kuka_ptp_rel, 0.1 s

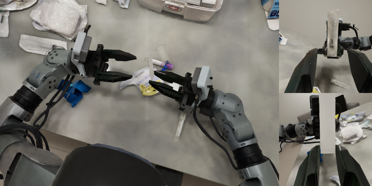R joints -35 -44 37 -2 64 2 55, 235 7 145, 6 99 9, 93 -2 -37, 18. L joints -17 52 -16 -5 -69 5 -64, 238 67 165, 19 -95 25, -94 -10 33, 41. Camera 155 4 714, 7 5 -100, 31 -95 -2

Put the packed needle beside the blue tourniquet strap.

R: PTP_REL {A1 0.16, A2 0.45, A3 0.08, A4 0.27, A5 0.04, A6 -0.55, A7 0.16}
R: GRIP(0.0)
L: PTP_REL {A1 0.05, A2 -0.22, A3 -0.25, A4 0.01, A5 -0.30, A6 0.02, A7 0.08}
L: GRIP(39.9)
